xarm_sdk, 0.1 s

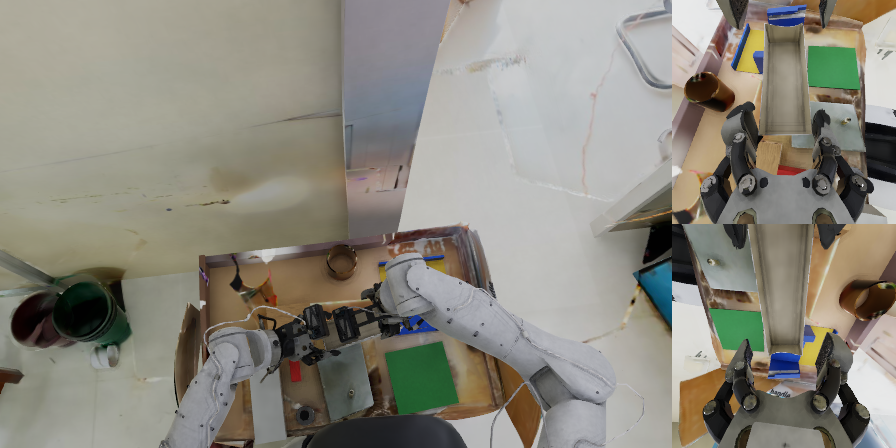R 405 -87 167, -3 19 -98, 98 21 1, 93. L 378 21 132, 19 -83 -52, -98 -22 -1, 72. Camera 185 26 1280, 38 -3 -93, -8 -100 0
right.set_servo_cartesian([404.8, -86.7, 167.2, 179.2, -10.9, 102.2])
right.set_gripper_position(659)
left.set_servo_cartesian([378.5, 21.4, 132.5, -178.5, -58.5, -78.8])
left.set_gripper_position(510)

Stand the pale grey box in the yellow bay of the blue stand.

right.set_servo_cartesian([401.4, -76.1, 138.5, 179.2, -12.0, 103.1])
right.set_gripper_position(658)
left.set_servo_cartesian([378.6, 21.6, 132.4, -178.5, -58.4, -78.8])
left.set_gripper_position(496)
